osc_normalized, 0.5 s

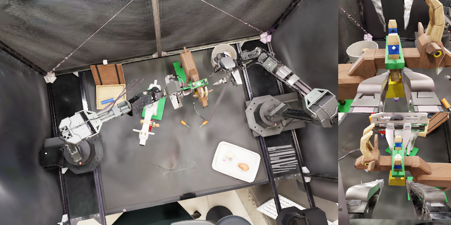R 186 -200 242, -14 74 -66, 99 16 -3, 37. L 178 -105 194, 10 -94 -34, -100 -10 -2, 13. Camera -89 61 1346, 15 -4 -99, -19 -98 1

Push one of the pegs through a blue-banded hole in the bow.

[-0.229, -0.160, -0.214, -0.146, -0.075, 0.083, -0.05, 0.000, 0.000, 0.000, 0.000, 0.000, 0.000, 1.00]
